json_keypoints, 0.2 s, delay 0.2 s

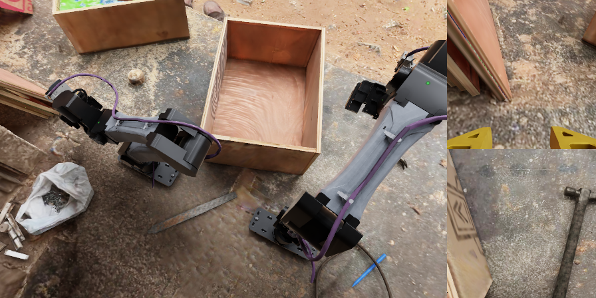R 281 -280 313, 47 -2 -88, -1 -100 2, 93. L 39 499 127, 28 87 -40, 96 -25 13, 30. Camera -166 -124 866, 35 18 -92, 46 -89 0
{"right": {"points": [224.9, -277.7, 418.5, 281.9, -223.9, 311.5, 280.7, -336.9, 313.7]}, "left": {"points": [5.2, 394.5, 175.4, 62.6, 492.9, 130.1, 14.9, 505.3, 123.8]}}

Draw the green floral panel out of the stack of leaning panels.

{"left": {"points": [-24.3, 421.3, 153.5, 19.5, 533.6, 132.3, -27.5, 539.1, 120.5]}}
